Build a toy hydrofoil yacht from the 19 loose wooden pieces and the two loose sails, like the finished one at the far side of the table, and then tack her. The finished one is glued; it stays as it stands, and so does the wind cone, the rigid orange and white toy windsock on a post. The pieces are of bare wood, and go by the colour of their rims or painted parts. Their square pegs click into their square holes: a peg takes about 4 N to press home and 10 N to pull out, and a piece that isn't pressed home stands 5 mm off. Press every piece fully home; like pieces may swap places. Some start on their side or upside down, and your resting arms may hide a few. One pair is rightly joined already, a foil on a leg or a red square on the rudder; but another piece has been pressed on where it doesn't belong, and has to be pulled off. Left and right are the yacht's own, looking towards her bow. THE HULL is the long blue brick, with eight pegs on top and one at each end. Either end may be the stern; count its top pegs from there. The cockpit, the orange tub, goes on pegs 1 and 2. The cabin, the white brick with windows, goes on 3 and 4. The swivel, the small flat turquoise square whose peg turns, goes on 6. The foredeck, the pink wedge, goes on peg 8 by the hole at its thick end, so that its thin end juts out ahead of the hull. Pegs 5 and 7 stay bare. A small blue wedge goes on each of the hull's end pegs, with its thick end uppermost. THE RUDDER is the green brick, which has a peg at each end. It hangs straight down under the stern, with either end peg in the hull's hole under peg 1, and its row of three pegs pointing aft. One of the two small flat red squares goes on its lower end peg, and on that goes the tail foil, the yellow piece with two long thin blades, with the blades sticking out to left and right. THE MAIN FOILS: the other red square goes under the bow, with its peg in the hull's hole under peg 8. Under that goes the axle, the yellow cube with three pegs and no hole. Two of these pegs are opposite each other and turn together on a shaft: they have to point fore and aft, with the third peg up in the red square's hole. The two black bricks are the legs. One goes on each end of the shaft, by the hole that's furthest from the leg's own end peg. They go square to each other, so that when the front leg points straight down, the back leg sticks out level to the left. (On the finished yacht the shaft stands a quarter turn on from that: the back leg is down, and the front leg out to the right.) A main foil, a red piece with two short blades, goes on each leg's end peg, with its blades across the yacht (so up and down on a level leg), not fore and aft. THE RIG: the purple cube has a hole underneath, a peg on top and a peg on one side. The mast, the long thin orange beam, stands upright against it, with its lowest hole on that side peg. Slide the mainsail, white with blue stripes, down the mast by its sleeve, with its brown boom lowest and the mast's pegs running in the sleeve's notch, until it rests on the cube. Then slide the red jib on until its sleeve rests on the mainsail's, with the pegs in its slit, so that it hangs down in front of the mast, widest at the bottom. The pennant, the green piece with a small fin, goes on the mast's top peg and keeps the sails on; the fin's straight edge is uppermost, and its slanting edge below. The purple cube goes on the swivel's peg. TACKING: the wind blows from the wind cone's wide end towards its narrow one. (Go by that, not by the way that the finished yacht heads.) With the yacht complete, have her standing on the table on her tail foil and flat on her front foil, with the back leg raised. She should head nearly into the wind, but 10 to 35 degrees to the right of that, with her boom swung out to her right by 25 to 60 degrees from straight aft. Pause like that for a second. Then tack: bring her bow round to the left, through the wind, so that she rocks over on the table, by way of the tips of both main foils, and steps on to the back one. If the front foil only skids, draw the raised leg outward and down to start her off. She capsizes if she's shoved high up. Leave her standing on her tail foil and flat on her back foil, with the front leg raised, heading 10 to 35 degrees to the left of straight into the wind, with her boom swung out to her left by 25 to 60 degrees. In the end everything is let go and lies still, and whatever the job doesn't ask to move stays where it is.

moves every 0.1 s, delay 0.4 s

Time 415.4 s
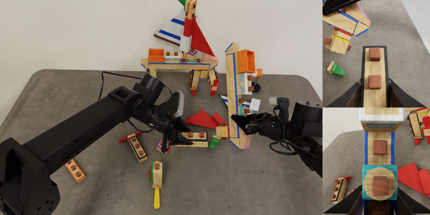C550 R560630355432534565572545552031 L527631339583553482483494402031

R478490487517481501490 L500496505501504492490
R479490486517482501490 L503494499501504494490
R480490486516482501490 L505491496501503495490
R482490487515483501490 L504489495500503495490
R485492488513485501490 L504489495500502496490
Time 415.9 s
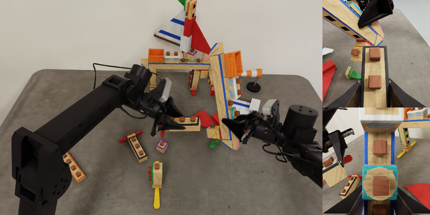C550 R551628352418521554558531576031 L523631348587545481480498402031

R490494491509489501490 L503490494500502496490
R492495492507491501490 L503490494500502496490
R493496492506492501490 L503492495500502497490
R493496492505492501490 L502495497
R493497492505491501490 L501497498
